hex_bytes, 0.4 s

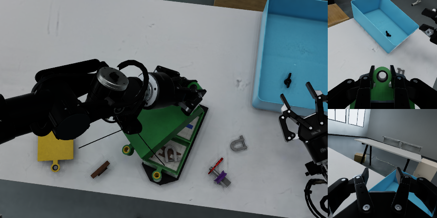R 300 799 250, -38 5 93, 90 -23 38, 59. L 75 805 260, 68 68 25, 56 -27 -79, 31. Camera 1019, 0 97 25, 100 0 0

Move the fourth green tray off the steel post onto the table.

91E59E766A3B89B7518E786288277F6AD971689FFF
